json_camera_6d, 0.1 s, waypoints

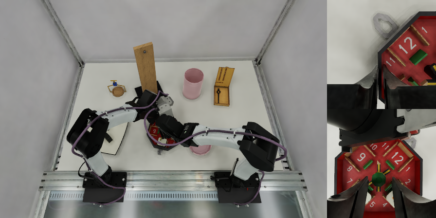R 9 91 945, -36 -24 90, 86 -45 22, 35. L -30 52 1028, 52 15 84, 52 73 -45, 5. Camera 970, -3 -49 -87
{"right": {"position": [0.009, 0.091, 0.945], "rotation": [-0.354, -0.858, -0.372, 0.863, -0.453, 0.224], "gripper": 0.035}, "left": {"position": [-0.030, 0.052, 1.028], "rotation": [0.677, -0.671, -0.302, 0.518, 0.726, -0.452], "gripper": 0.005}}

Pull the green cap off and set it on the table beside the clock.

{"right": {"position": [0.007, 0.097, 0.948], "rotation": [-0.353, -0.859, -0.371, 0.868, -0.449, 0.214], "gripper": 0.036}, "left": {"position": [-0.030, 0.051, 1.028], "rotation": [0.675, -0.670, -0.311, 0.509, 0.727, -0.461], "gripper": 0.000}}
